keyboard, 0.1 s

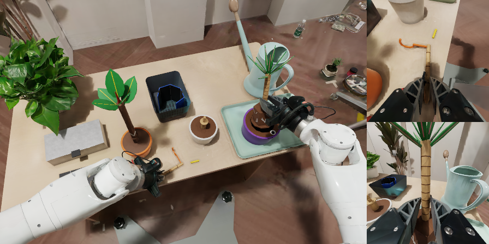R 282 636 445, -48 31 82, 86 2 51, 17. L -83 803 233, 42 86 28, 54 0 -84, 10. Camera 817, 0 87 49, 100 0 0

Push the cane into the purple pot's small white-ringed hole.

R> d2 f1 s3 i1 j1 x17 L> a1 x10
